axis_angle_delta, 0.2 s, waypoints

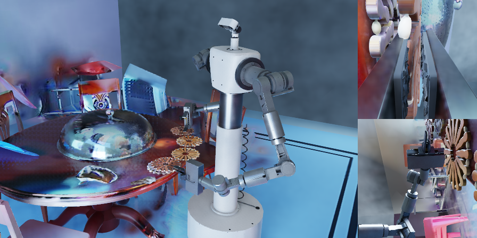R 211 -231 103, 52 85 -9, -7 -6 -100, 93. L 428 207 32, 44 -90 0, 0 -1 100, 6. Camera 948 1676 882, -32 -88 -34, -94 34 0

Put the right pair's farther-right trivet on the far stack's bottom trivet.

right position: -4.2 -6.9 -1.2; rotation: -0.40 0.29 -0.87 5.2; gripper: 9.4
left position: 0.0 0.0 0.0; gripper: 0.0
